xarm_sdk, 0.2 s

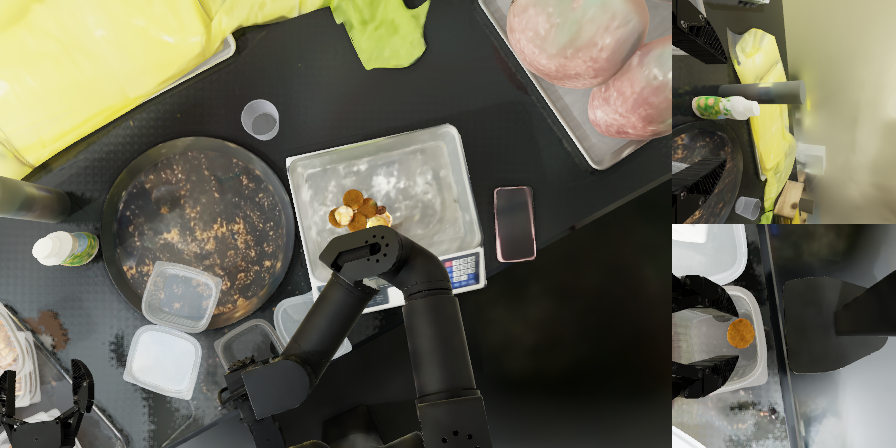R 178 46 39, 0 0 -100, 9 100 0, 47. L 372 336 272, 93 -26 -27, -26 -97 2, 105. Camera 319 -188 1396, 5 -2 -100, -42 -91 0
right.set_servo_cartesian([177.9, 45.9, 38.6, 179.9, 0.0, 174.9])
right.set_gripper_position(380)
left.set_servo_cartesian([372.5, 336.0, 272.4, 176.6, -74.2, -11.8])
left.set_gripper_position(850)

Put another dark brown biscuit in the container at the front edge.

right.set_servo_cartesian([177.7, 46.0, 38.4, 180.0, -0.1, 175.0])
right.set_gripper_position(409)
